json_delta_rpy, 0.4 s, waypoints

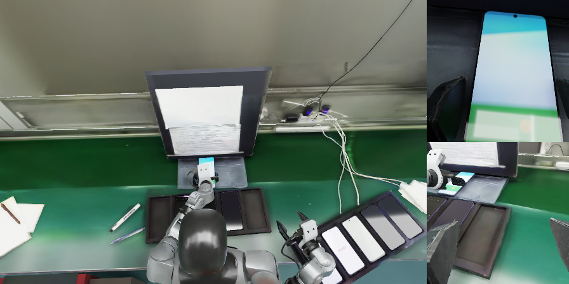R 168 -276 171, 88 39 -26, 39 -92 -7, 80. L 422 25 25, 81 3 -58, 8 -99 6, 79. Camera -113 -19 1086, 56 1 -83, -1 -100 -2

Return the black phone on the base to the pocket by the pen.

{"left": {"position": {"x": 4.5, "y": -2.4, "z": 8.8}, "rotation": {"roll": 0.0, "pitch": -1.5, "yaw": -0.5}, "grip": 1.00}}
